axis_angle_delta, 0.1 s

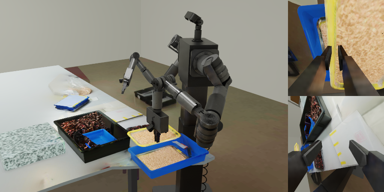R 463 -236 170, 37 57 -74, 0 -79 -61, 52. L 319 476 148, -1 1 -100, 33 -94 -1, 12. Camera 528 1773 863, -10 -93 -34, -99 11 0

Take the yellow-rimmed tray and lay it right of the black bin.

right position: -1.4 6.3 1.2; rotation: 0.87 0.43 0.24 12.6; gripper: 4.2
left position: 3.0 -6.4 0.9; rotation: -0.12 -0.05 -0.99 5.5; gripper: 0.0
